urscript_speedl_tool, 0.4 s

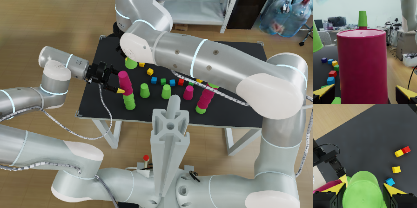R -128 630 637, -22 96 17, 61 0 79, 47. L -164 748 555, 93 35 -13, -14 1 -99, 84. Camera 962, 0 86 51, 100 0 0

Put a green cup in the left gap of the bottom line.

speedl(in_tool([-0.103, 0.051, 0.088, 0.00, 0.00, 0.00]), a=5) # right
rq_move(133) # right
speedl(in_tool([-0.049, 0.001, 0.023, 0.00, 0.00, 0.00]), a=5) # left
rq_move(0) # left
